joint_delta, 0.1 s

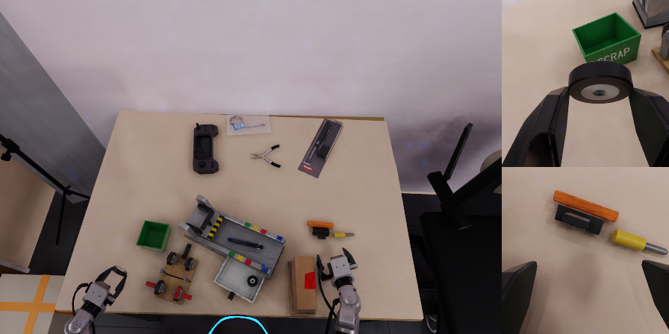R joints -8 -34 -16 -1 14 23 28, 336 -270 42, 89 18 -41, 27 -95 17, 82. L joints 9 81 -27 43 -88 -47 -53, 227 396 96, 89 -29 -35, -39 -88 -26, 45. Camera 67 -24 1099, 48 3 -88, 5 -100 -1

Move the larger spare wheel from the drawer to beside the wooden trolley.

L545501502480473511469455
